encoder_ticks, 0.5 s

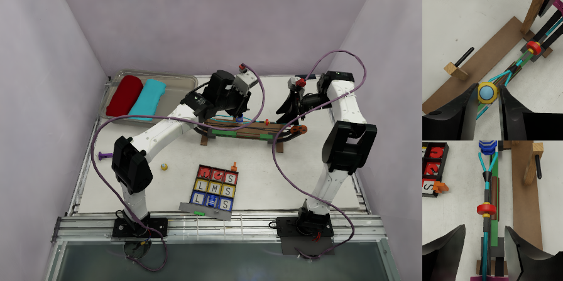R joints -10 113 104 -92 -67 -97, 363 -221 210, 8 92 -39, 99 -13 -9, 43. L joints -44 107 103 -27 7 4, 376 -79 256, 53 -68 -50, -79 -61 0, 21. Camera -172 23 944, 51 2 -86, 0 -100 -2
1938,3333,3226,997,1283,946,43,1549,3265,3221,1746,2133,2099,21

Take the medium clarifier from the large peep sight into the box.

1938,3333,3226,997,1283,946,44,1548,3260,3221,1744,2130,2098,15
